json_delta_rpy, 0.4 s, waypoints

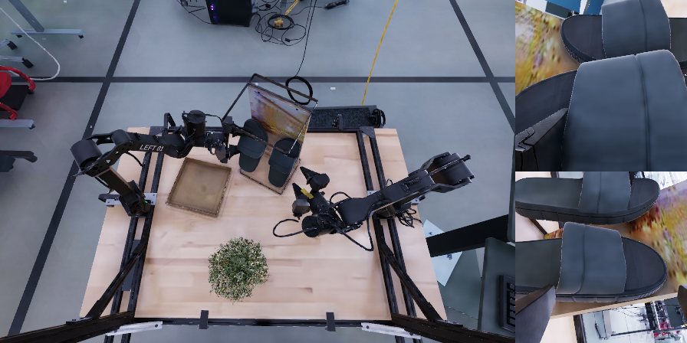R 60 -120 193, 87 46 -17, 29 -20 94, 79. L 198 54 186, 4 -98 -22, -35 19 -92, 62. Camera -251 4 931, 41 1 -91, 1 -100 -1

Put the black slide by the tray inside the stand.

{"right": {"position": {"x": -0.1, "y": 0.1, "z": -0.2}}, "left": {"position": {"x": 0.4, "y": -4.2, "z": -4.5}, "rotation": {"roll": 0.0, "pitch": 0.0, "yaw": 0.6}, "grip": 0.28}}
